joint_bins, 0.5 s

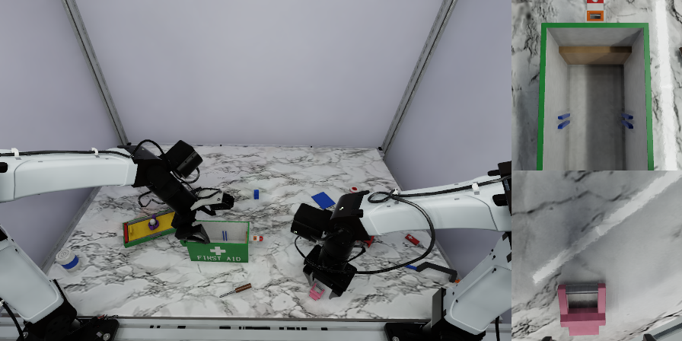R joints 61 92 53 -52 -9 100, 104 -167 38, -13 7 -99, -63 -77 3, 48. L joints -40 93 65 -43 24 47, 227 117 112, -1 -50 -86, -100 2 0, 87. Camera -175 -1 643, 76 0 -65, 1 -100 1

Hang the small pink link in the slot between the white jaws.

131 135 122 139 129 131 128 128 128 128 128 128 128 235
